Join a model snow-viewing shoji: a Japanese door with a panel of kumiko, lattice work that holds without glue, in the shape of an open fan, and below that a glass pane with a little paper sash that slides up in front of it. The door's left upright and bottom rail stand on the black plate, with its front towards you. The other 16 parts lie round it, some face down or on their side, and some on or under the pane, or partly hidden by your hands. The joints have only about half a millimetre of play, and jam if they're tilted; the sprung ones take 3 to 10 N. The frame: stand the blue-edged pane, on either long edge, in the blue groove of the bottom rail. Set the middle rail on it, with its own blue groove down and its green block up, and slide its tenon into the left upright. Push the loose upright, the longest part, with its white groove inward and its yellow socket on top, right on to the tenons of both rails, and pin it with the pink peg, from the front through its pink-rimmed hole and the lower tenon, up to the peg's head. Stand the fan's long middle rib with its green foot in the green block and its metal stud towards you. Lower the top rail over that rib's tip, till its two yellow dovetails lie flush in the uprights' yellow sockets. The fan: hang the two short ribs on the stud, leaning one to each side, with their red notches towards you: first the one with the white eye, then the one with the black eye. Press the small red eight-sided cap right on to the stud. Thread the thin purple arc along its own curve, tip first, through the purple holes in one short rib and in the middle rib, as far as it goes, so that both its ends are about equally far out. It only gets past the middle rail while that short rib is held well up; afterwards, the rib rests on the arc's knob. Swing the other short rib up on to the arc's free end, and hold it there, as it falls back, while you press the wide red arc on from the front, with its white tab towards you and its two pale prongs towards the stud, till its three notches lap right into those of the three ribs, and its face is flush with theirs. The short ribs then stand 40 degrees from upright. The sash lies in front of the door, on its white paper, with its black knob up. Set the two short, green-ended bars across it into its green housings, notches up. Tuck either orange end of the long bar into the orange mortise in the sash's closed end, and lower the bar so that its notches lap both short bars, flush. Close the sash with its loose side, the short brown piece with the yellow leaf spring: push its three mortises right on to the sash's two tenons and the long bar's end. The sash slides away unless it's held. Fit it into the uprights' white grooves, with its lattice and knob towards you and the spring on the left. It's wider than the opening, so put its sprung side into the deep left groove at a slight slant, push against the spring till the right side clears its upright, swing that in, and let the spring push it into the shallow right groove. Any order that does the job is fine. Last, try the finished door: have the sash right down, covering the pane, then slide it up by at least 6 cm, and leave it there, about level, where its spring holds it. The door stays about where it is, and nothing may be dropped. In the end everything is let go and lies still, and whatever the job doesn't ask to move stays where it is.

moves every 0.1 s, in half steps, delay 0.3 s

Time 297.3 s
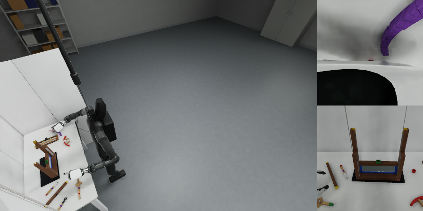C546 R155923543429570505492500400029e249882588 L279883393412544517455432441052e378907439

hold
R499500502500500500474
R501502503500500500474
R502500501500500500489
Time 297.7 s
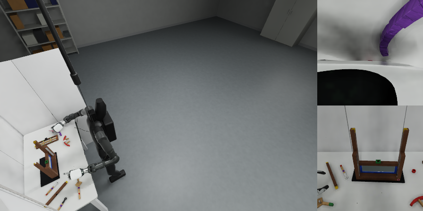C546 R155923543429570505492500400029e248882587 L279883393412544517455432441052e378907439

R500500500500502500489
R500500500500502500489
hold
hold
